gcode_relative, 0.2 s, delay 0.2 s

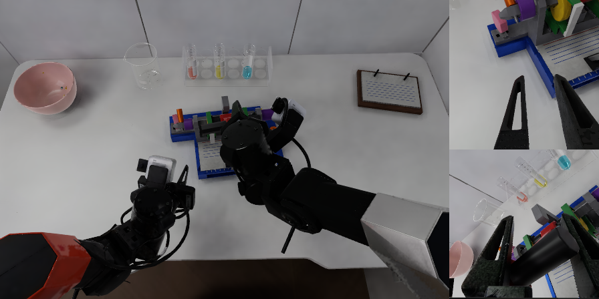R 406 -29 195, 94 7 -33, -17 -75 -64, 40. L 326 108 106, 91 -23 -35, -24 -97 0, 24. Camera 68 17 696, 46 -1 -89, -1 -100 0

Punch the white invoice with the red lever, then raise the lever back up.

T1 G91 G1 X0.0 Y-1.7 Z-1.4 A0.7 B0.4 C-0.6 S38.2
